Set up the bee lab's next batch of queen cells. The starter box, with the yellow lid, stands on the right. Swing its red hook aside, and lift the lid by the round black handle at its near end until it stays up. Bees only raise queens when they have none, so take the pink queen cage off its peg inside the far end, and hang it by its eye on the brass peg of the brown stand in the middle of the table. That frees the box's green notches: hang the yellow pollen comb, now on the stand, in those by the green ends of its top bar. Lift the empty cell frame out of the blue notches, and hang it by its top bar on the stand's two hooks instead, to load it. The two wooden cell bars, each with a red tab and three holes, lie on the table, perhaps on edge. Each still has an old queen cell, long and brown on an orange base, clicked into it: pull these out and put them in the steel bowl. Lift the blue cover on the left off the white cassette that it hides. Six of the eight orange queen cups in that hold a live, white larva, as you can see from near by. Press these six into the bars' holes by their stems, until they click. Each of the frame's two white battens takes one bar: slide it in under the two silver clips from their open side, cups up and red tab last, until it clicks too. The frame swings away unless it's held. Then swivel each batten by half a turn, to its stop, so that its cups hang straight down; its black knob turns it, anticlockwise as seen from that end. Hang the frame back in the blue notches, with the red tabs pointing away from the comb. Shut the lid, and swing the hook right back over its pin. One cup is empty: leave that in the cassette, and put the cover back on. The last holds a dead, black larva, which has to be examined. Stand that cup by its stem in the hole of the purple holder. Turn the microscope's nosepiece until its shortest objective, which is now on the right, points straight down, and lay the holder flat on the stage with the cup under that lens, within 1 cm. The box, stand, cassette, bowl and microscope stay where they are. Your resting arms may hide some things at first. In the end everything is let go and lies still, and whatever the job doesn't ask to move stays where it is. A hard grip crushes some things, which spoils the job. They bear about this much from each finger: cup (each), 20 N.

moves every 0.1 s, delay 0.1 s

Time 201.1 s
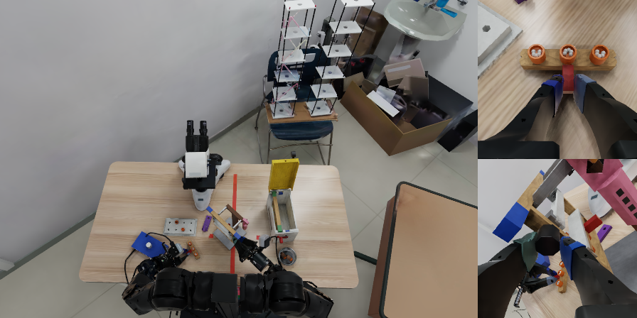C558 R489787340427501569549571550020e559754273 L440827333567558547557501418009e412753278

L514469503500497500492e482479484
L516474503e485482492
L518477501501500499492
L522475502500497499492
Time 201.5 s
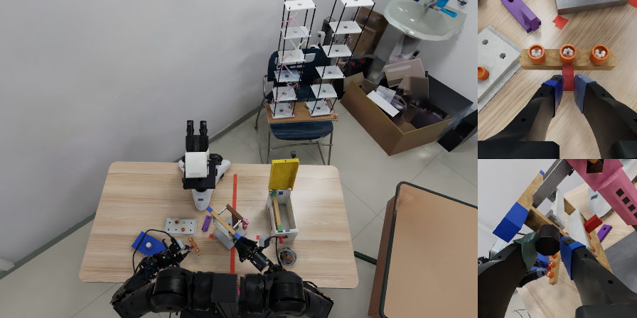C558 R489787340427501569549571550020e559754273 L443817335565558549560501420009e407746273

L522473503500497498492
L521471505501497499492
L522471505501496499492
L523473504501497498492
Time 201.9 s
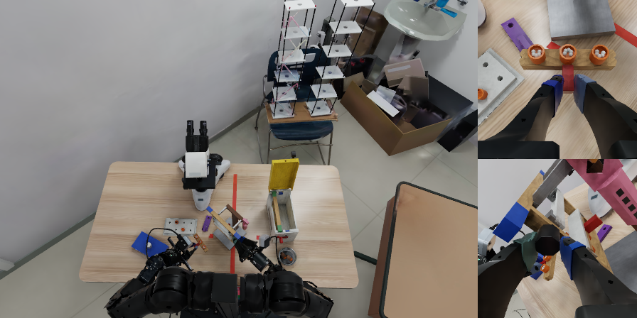C558 R489787340427501569549571550020e559754273 L451807336562558552564500423009e405743269

L522473504501497499492
L522471504500497499492
L521472504501497498492
L518476504
